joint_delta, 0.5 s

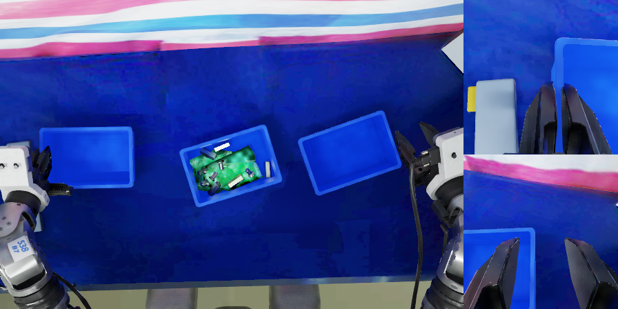R joints -14 -39 -23 -4 19 51 45, 306 -275 110, 73 32 -61, 33 -94 -10, 36. L joints -11 31 29 -14 -5 69 -30, 274 298 48, 68 -3 -73, 2 -100 6, 3. Camera 299 -3 877, -3 0 -100, 0 -100 0

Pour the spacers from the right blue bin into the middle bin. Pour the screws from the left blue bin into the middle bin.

R500500500500500500500501 L509469517522495465505497
